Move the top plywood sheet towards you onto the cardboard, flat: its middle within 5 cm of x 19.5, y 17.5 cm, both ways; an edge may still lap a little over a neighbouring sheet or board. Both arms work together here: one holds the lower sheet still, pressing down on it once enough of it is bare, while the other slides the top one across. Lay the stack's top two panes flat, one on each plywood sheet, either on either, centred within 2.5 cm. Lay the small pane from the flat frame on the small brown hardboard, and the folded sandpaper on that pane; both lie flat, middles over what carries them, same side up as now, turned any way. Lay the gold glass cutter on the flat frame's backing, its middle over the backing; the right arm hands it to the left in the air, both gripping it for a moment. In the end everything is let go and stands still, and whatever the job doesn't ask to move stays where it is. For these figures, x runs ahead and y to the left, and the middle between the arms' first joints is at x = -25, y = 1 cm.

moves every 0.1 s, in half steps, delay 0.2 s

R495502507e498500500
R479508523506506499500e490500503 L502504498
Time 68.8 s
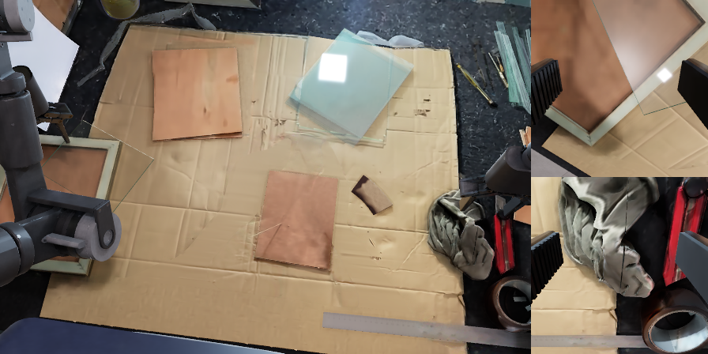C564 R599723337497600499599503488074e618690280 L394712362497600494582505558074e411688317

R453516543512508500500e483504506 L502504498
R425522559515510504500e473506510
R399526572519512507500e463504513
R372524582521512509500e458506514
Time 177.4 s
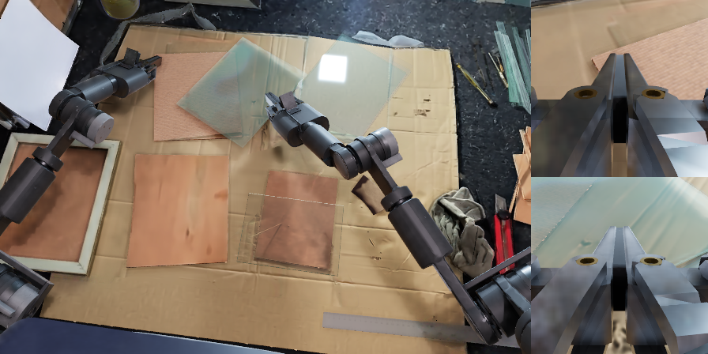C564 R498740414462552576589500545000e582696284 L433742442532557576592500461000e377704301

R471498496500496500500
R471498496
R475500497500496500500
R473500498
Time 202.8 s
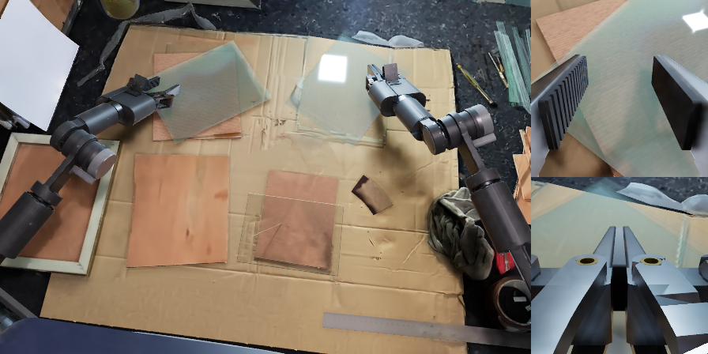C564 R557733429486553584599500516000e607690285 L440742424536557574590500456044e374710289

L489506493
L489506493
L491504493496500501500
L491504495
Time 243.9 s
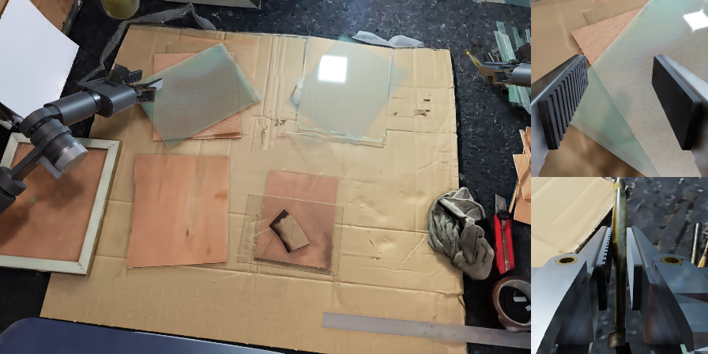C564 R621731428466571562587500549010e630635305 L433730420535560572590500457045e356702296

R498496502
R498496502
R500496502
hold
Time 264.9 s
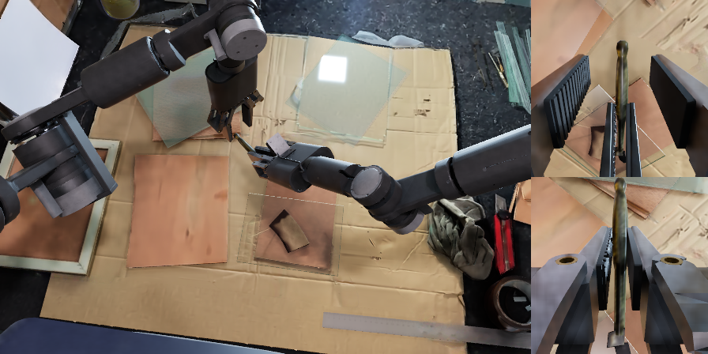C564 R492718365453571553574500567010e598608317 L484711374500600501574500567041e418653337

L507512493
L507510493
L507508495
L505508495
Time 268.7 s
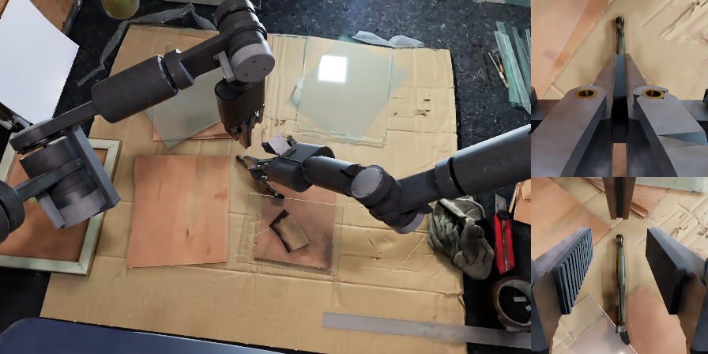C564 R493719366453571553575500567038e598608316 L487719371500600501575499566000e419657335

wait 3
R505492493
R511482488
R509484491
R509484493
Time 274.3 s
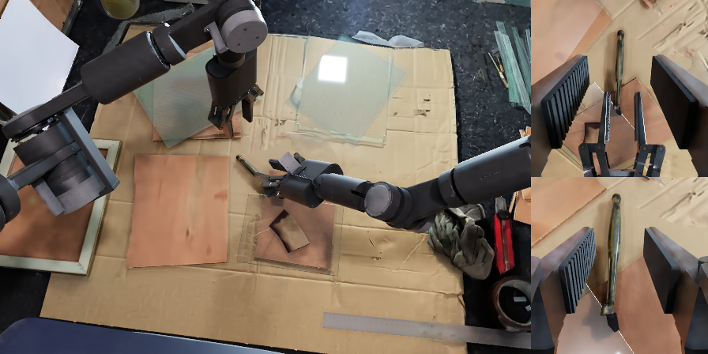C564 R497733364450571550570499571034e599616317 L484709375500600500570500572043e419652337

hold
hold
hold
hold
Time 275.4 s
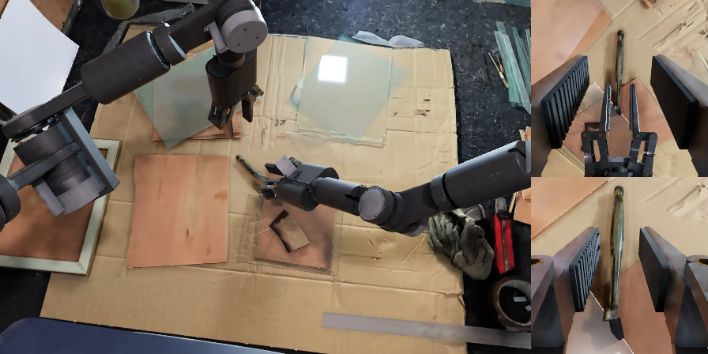C564 R496737364450571550571499571028e597620318 L484709375500600500570500572043e419652337

R494514499
R496516503
R498518502
R498518500
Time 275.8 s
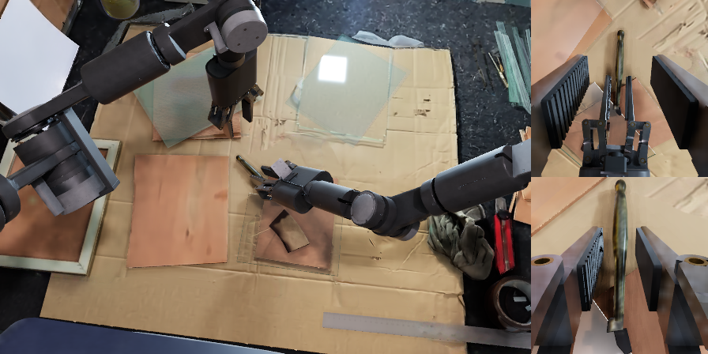C564 R494741365451570552572499569023e595624318 L484709375500600500570500572043e419652337

R498510500500502500477
R498504500500502500477
R500502498500500500488
R500502498500500500491
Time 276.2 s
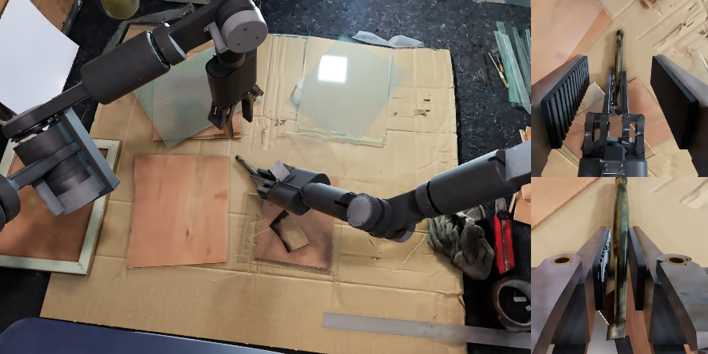C564 R493743365451570552573500569011e594626318 L484709375500600500570500572043e419652337

R500500498500500498491
R500500498500500498491
hold
hold
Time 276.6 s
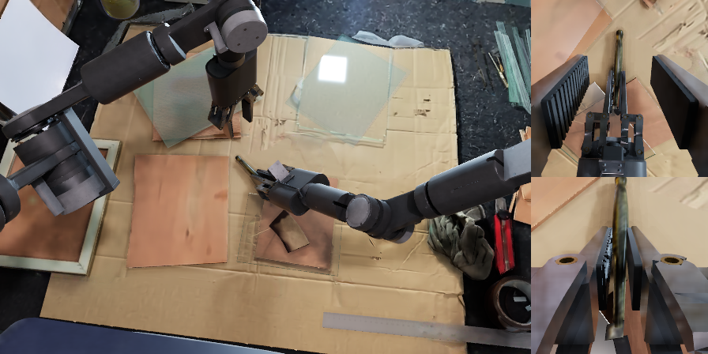C564 R493743365452570552573499569010e593626318 L484709375500600500570500572043e419652337

R502488500
R500476500
R500484500
R500482502
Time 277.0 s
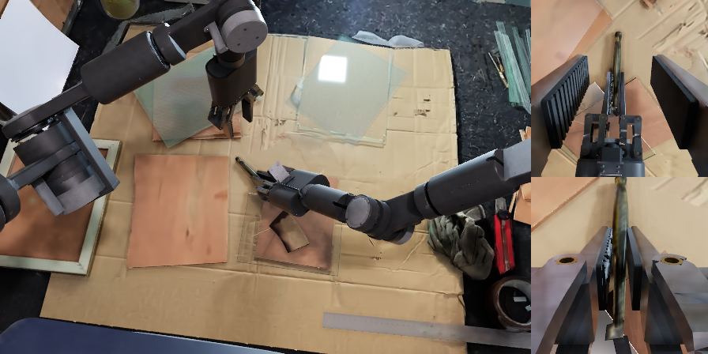C564 R493742364452571552573500569010e593625319 L484709375500600500570500572043e419652337

R500474500
R500470502
R500470502
R500472502
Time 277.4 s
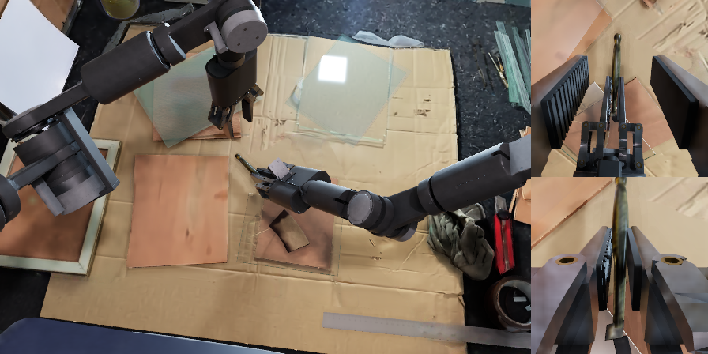C564 R493738364452571551573500569010e593620318 L484709375500600500570500572043e419652337

R500472502
R500470502
R500470502
R500470502
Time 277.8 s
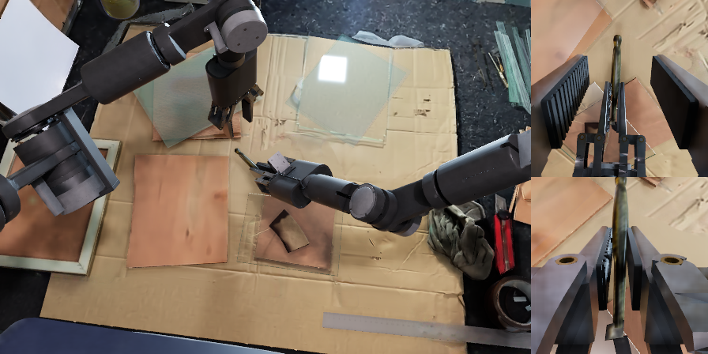C564 R493732364452571551573500569010e593615318 L484709375500600500570500572043e419652337

R500472502
R500472502
R500470502
R500470502
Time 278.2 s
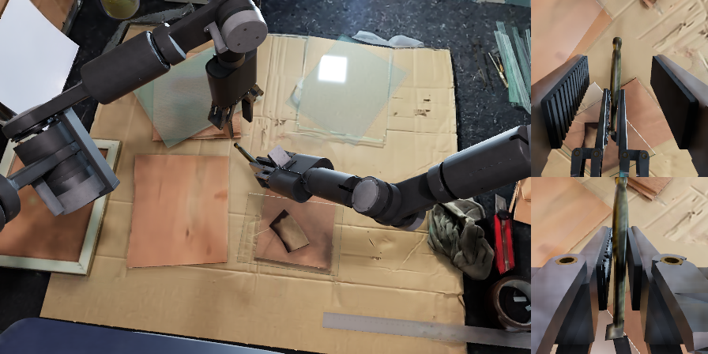C564 R493727364452571551573500569010e593609317 L484709375500600500570500572043e419652337

R500470502
R500472502
R500482502
R500494502
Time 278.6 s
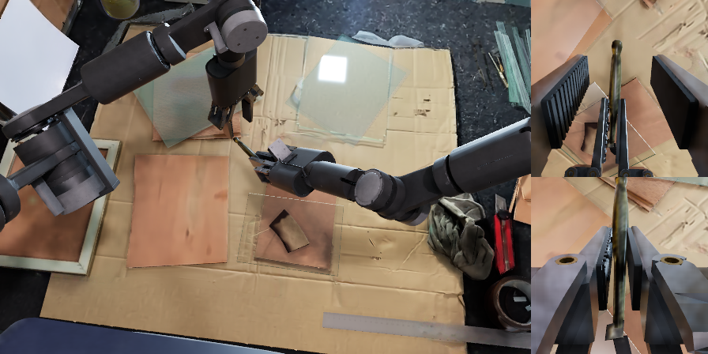C564 R493721364452571551573500569010e593604316 L484709375500600500570500572043e419652337

hold
hold
L505508493500502500495
L511518488500504500495
L510520486
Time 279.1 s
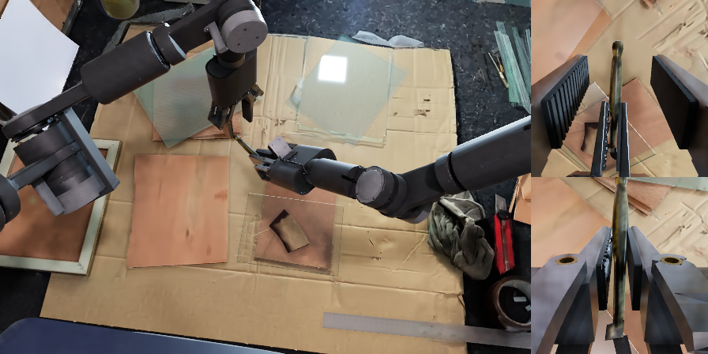C564 R493719365452571552573499569010e593602316 L484709375500600500570500572043e419652337

L506516487500504500500
L507514489500504500494
L507516489500504500493
L507514489500504500495
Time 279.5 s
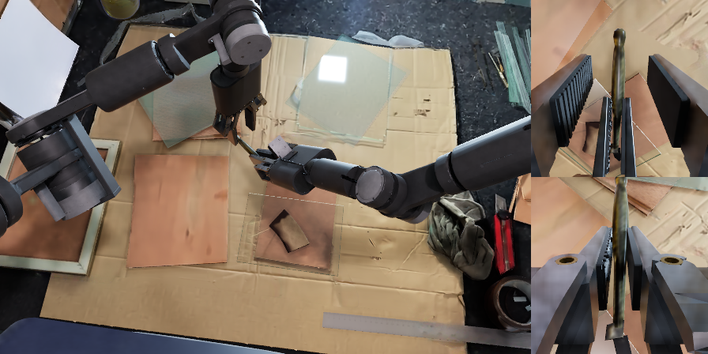C564 R493719365452571552573499569010e593602316 L486712372500600500572500570037e419654336

L507512491
L507512491
L505510493500502500500
L503510495
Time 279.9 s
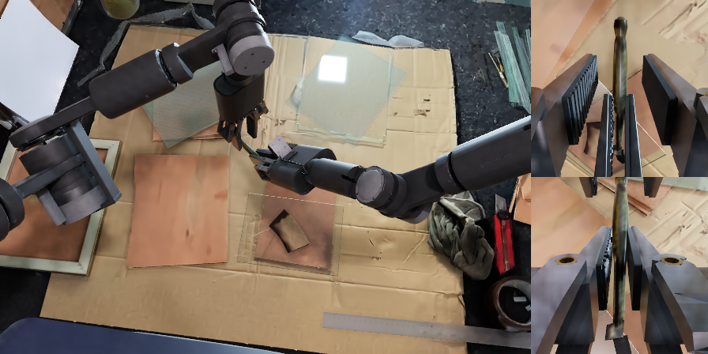C564 R493719365452571552573499569010e593602316 L488715370500600500573500568031e420656335

L500510498
L500510500
L500510500
L500508500
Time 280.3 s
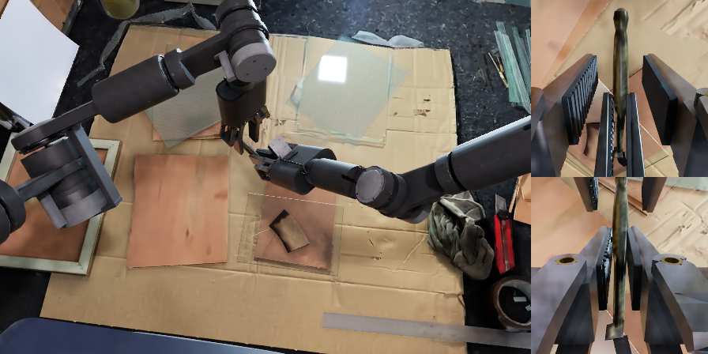C564 R493719365452571552573499569010e593602316 L488717370500600500574499568031e420657335

L500508498
L500508498
L500506500500500500492
L500506500500500500492
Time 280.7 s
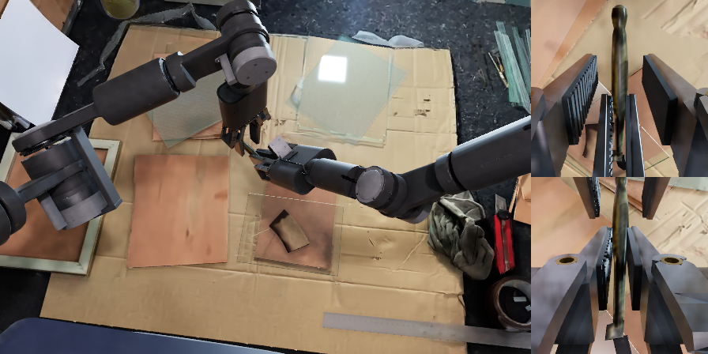C564 R493719365452571552573499569010e593602316 L489718369501600500574499567031e420658334

L500506500500500500495
L500506500
L500506500
L500506500
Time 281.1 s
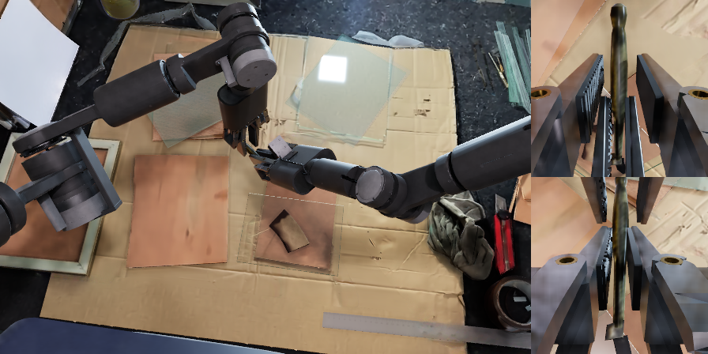C564 R493719365452571552573499569010e593602316 L489719369501600500574499568023e420659334

L500506498
L498504498
L498506500
L500506500
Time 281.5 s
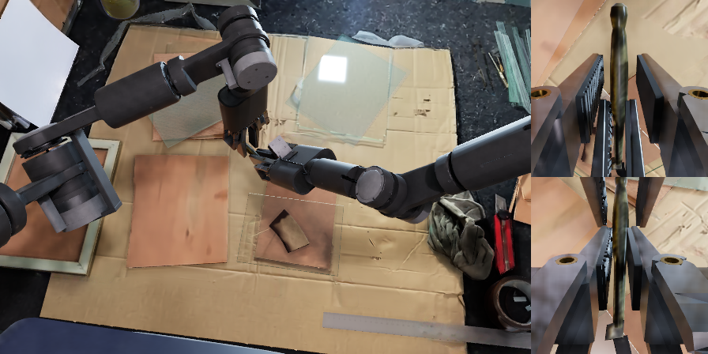C564 R493719365452571552573499569010e593602316 L489721369501600500574499568023e420659334

L500506500
L500504500
hold
hold
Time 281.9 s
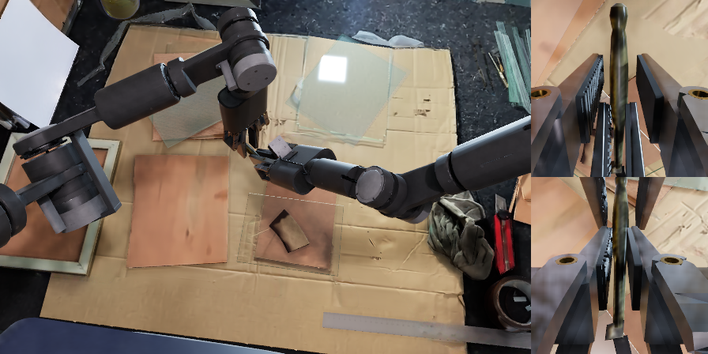C564 R493719365452571552573499569010e593602316 L489721370501600500574499568023e419659334

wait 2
L500504500500500500477
L500504500500500500477
L500502498500500500488
L500502500500500500490
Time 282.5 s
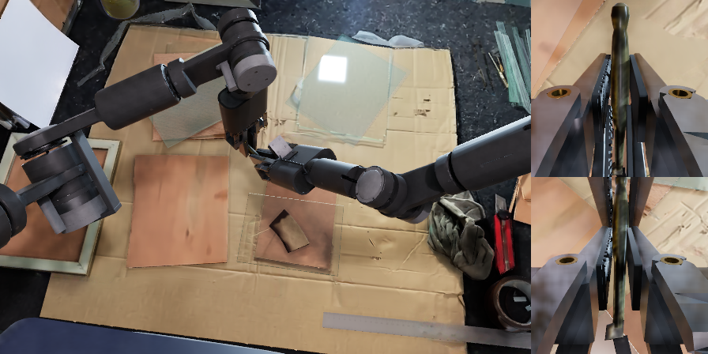C564 R493719365452571552573499568010e593602316 L489722369501600500574499568011e419660334

L500502500500500500490
L498500500500500500490
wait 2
R500500500500500502531
R500500500500500500531
R500500500500500500526
R498500500500498500508
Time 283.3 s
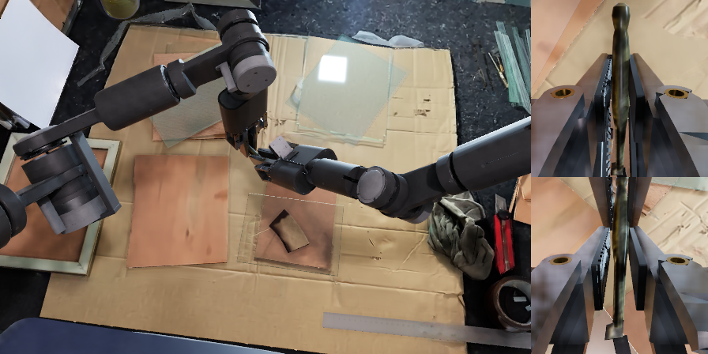C564 R493719365452571552573500568022e593602316 L489722370501600501574499568010e419660334

hold
hold
hold
hold
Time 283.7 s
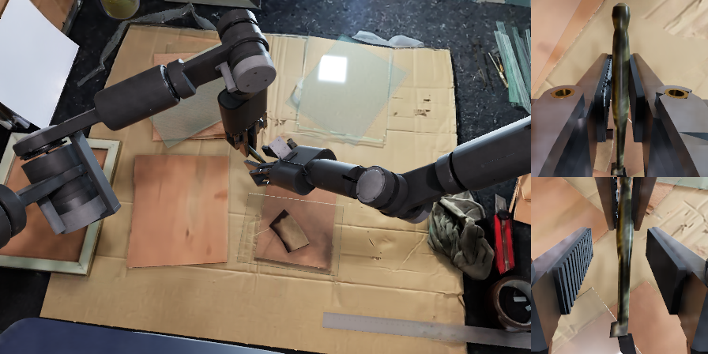C564 R493720364451571551572500569038e594602316 L489722370501600501574499568010e419660334

hold
R505492493
R511482488
R509482491
R511482492
R513480488
R509484493
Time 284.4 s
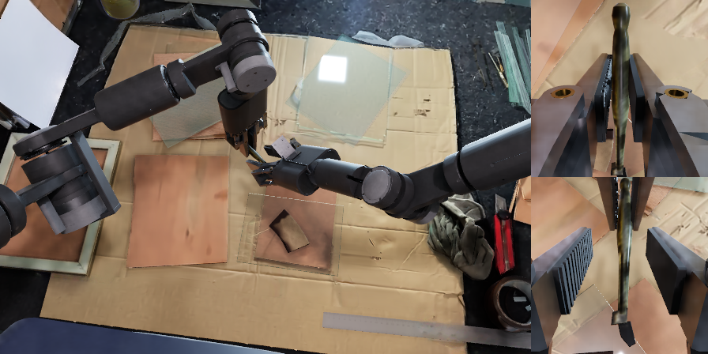C564 R494716362451571551572500569038e595599315 L489722370501600501574499568010e419660334

R507482495
R507476493
R505480495e493468491
R505480495e492466489
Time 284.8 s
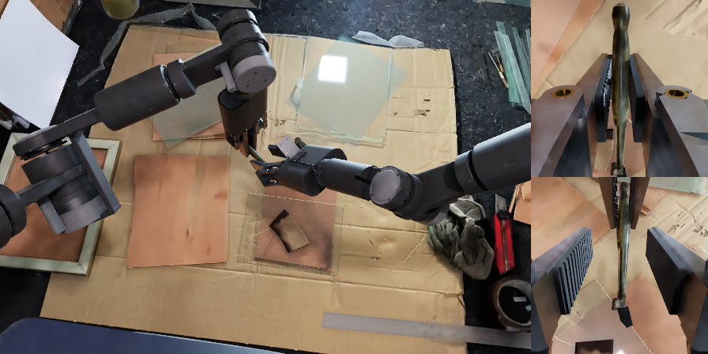C564 R496712361451571551572500569038e597595313 L489722370501600501574499568010e419660334

R507474495
R505478495
R502490500
hold
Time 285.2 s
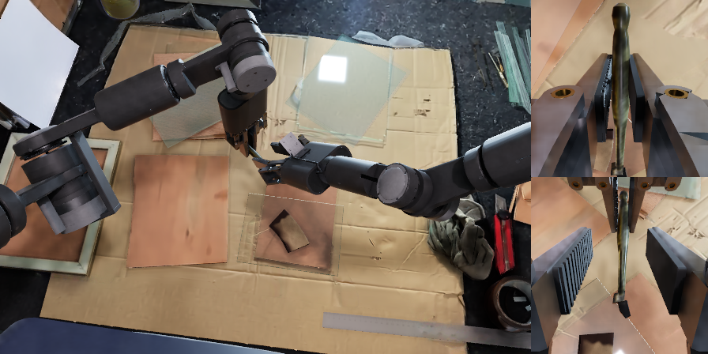C564 R497708359451571551572499569038e596590311 L489722370501600501574499568010e419660334

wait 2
L500500500500502500490e502500500
L494500503500506498490e498506498
L489498508499508496490e491516495
L479498511499512496490e487524494
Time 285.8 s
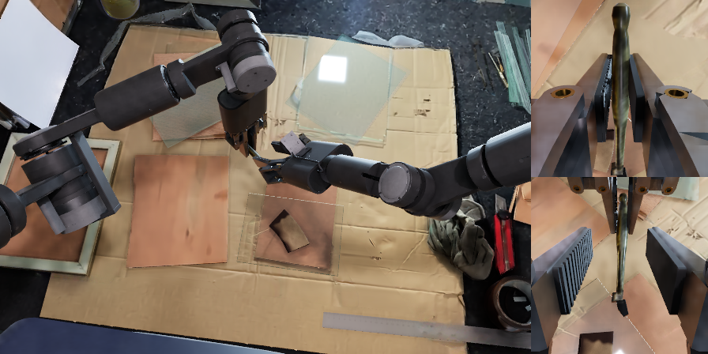C564 R497707359451571551572499569038e597588311 L488722370501600501575499566010e419661334

L471500512499514494490e483532490
L462500517499516492490e476542487
L448502521501516492490e471546482
L437506523503516492490e469552478
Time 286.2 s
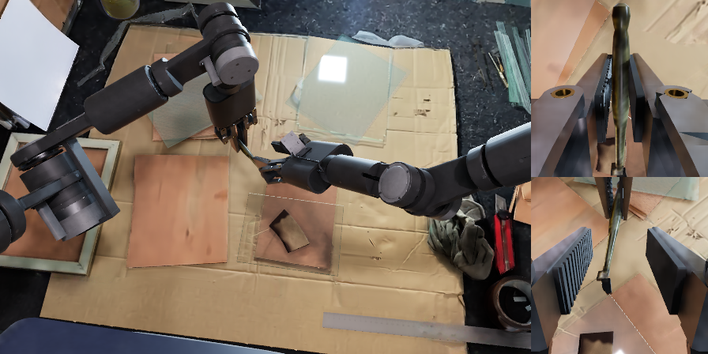C564 R497707359451571551572500569038e597588311 L483722373505600500581496558010e416666332

L423510525503516492490e466556474
L407514525503514494490e466556470
L392516521503510495490e463556467
L379522515502510498490e463556463
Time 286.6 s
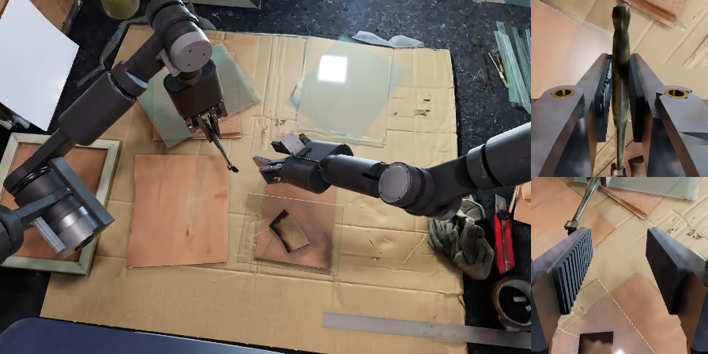C564 R497707359451571551572500569038e597588311 L468722378510599502588490546010e409677327

L366526506502508500490e462554459
L356528498502504500490e461554455
L350532484500502502490e463552453
L349532474501500504490e465548452
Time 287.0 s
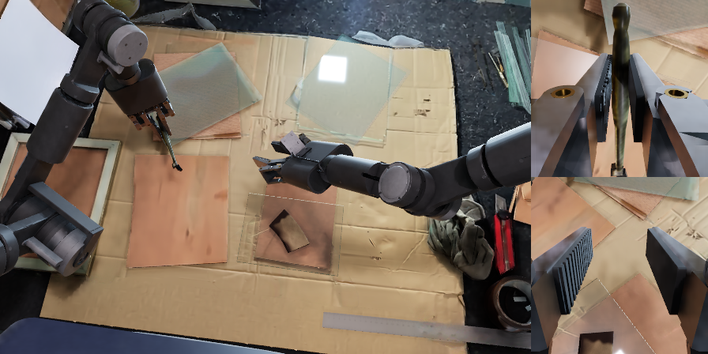C564 R497707359451571551572500569038e597588311 L441726381511599504592488538010e402688320

L354530464499500506490e467542452
L360528453497500508490e470538456
L372526447497498508490e472534457
L386522447497496506490e476528461
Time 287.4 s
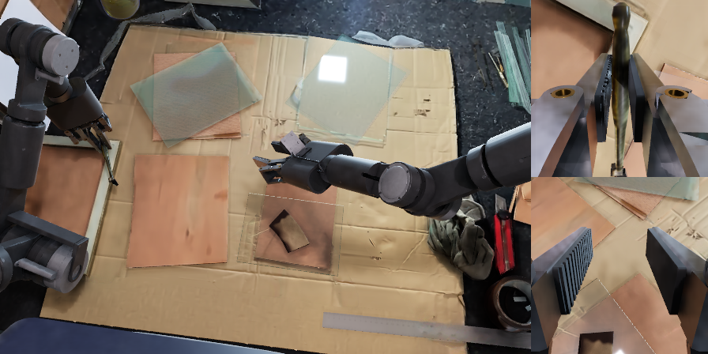C564 R497707359451571551572500569038e597588311 L413732377508600504593491536010e395697311

L404516449497498505490e481522466
L423512454497498505490e484518474
L445510465497498505490e487512480
L469506480e492506489
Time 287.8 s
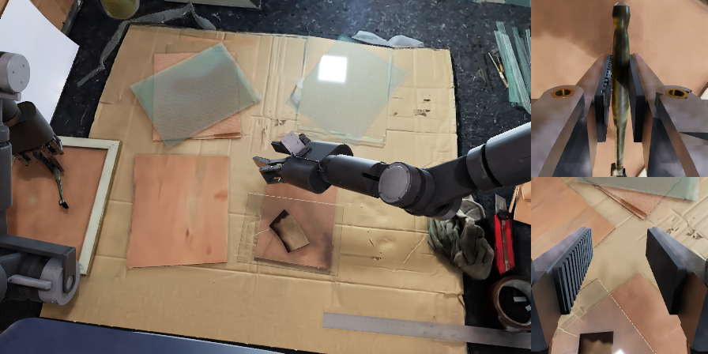C564 R497707359451571551572500569038e597588311 L387736365502600502593498537010e390703303

L489502493e497502496
hold
hold
hold
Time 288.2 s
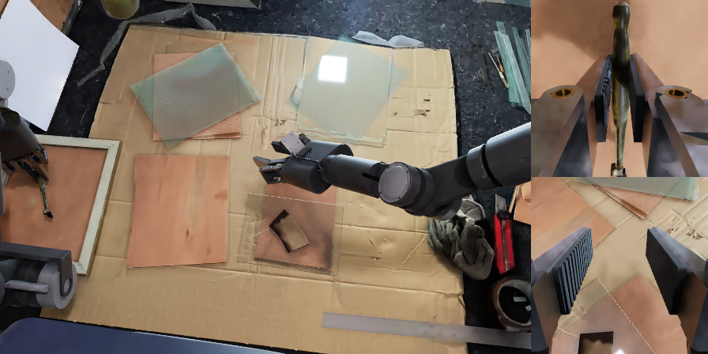C564 R497707359451571551572500569038e597588311 L381737361500600501593499538010e389705300

hold
L500512500
L500524498
L499528496
L500524498
L500520498
L500510498500500500525
